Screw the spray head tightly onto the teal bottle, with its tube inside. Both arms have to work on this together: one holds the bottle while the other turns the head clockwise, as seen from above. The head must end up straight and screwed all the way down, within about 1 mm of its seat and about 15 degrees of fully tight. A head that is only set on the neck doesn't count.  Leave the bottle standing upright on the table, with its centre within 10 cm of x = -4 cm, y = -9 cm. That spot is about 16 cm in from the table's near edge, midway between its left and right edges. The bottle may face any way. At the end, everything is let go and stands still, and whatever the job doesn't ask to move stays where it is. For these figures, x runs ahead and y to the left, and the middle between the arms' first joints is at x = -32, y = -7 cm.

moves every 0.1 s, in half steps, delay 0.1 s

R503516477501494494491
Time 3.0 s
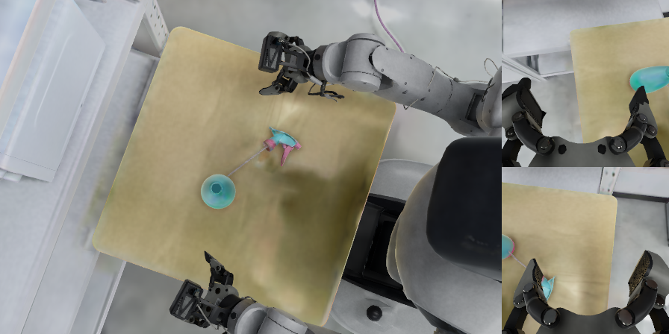C584 R508815341422560515517498599121e627807314 L470810224428559537544498590121e584803178

R507530453503488488491
R511556418508470471475
R518574397511456455480
R514572400513448449470
R510564411513446449481
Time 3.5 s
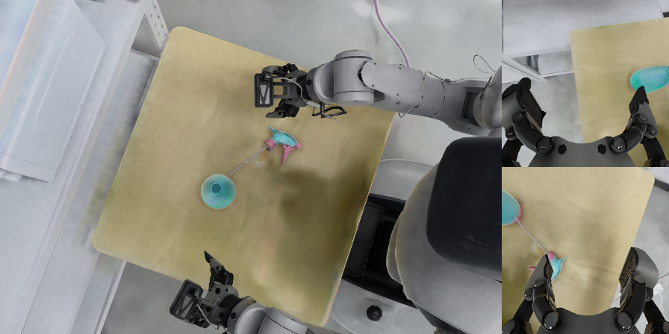C584 R511827324437578501492492599092e623805319 L470810224428559537544498590121e584803178

R506558424513446449472e398444648
R506556431514446447481e371394702
R515558480525452452475
R506550492522460459484
R499538487514472473490e412438528
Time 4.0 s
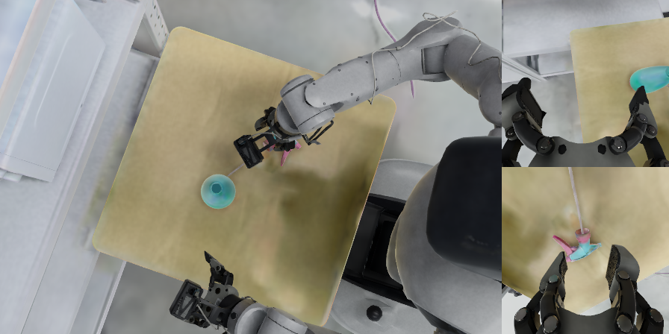C584 R515842304479597488446499584052e598792345 L470810224428559537544498590121e584803178

R494532493511484485500e444464509
R494520498505494493500
R497508497
hold
hold
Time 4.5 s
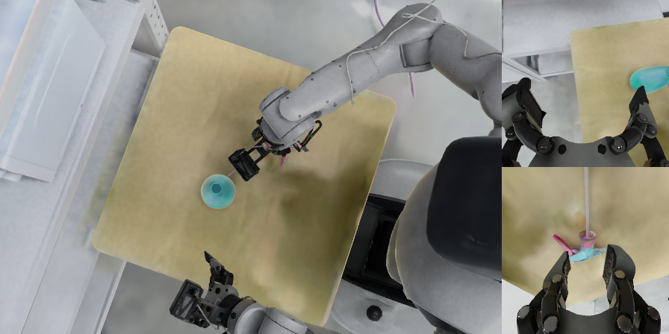C584 R514847302490599493438500578047e587785348 L470810224428559537544498590121e584803178

hold
R500514500
R500526504
R500544504
R499554502e490490504
R501550498e486486507
R499538506
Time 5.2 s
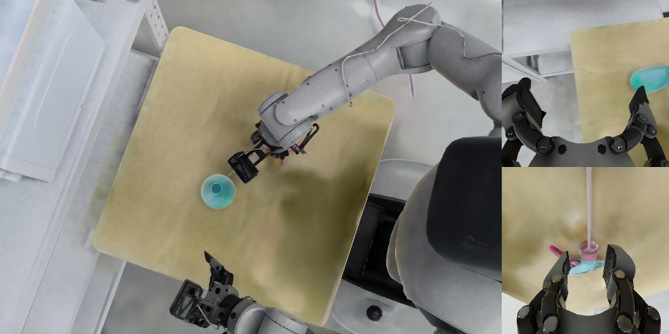C584 R514856301490599491437501578047e587785347 L470810224428559537544498590121e584803178

R498526506
R499520502
R501512498e491488505
R502508501e490484509
R499502506502502501460
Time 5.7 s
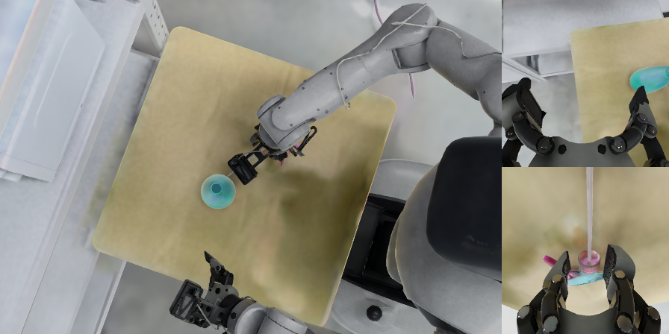C584 R513861301490599492437501578047e585784347 L470810224428559537544498590121e584803178

R499502508502502501460
R500502504500500500466
R501500503500500500472
R500500504500502500471
R501502503500502500471
